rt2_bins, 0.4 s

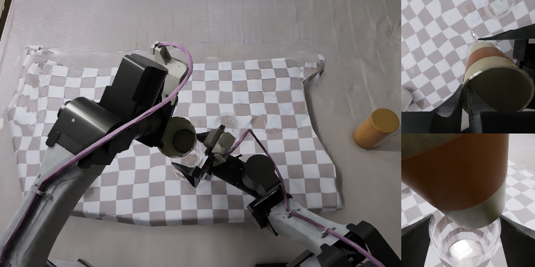R 287 14 123, 53 85 3, 85 -53 0, 78. L 289 54 245, 51 -29 -81, -49 -87 0, 5. Camera 7 -23 855, 40 0 -92, -5 -100 -2

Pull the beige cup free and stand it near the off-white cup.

0 128 128 128 128 128 128 146 155 152 132 130 141 163 255
